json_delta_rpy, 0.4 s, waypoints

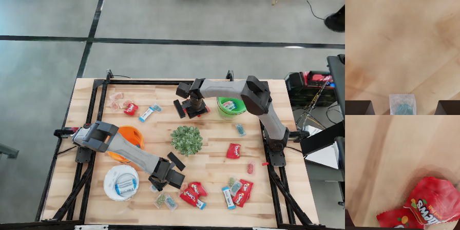R 203 -112 12, 1 -1 -100, 91 40 1, 49. L -197 112 12, -2 2 -100, -71 -70 0, 24. Camera -305 24 1045, 41 1 -91, 2 -100 -1

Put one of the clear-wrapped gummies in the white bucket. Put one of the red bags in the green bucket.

{"right": {"position": {"x": -2.0, "y": -3.4, "z": -7.0}, "rotation": {"roll": -0.7, "pitch": 1.0, "yaw": -1.0}, "grip": 0.56}, "left": {"position": {"x": 1.2, "y": 3.2, "z": -10.0}, "rotation": {"roll": 0.7, "pitch": -1.4, "yaw": -0.6}, "grip": 0.25}}
